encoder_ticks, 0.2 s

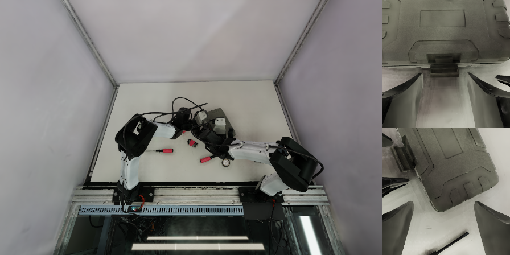R joints 52 89 42 -11 47 37, 283 -125 58, 81 -16 -57, -8 -98 16, 87. L joints -36 119 60 29 32 15, 355 -58 37, 29 -87 -41, -94 -33 3, 62. Camera -120 2 851, 51 2 -86, 0 -100 -3
2637,3063,2524,1928,2578,2468,87,1643,3404,2725,2380,2409,2217,62

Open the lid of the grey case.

2624,3076,2506,1948,2575,2459,88,1643,3403,2727,2395,2408,2216,62
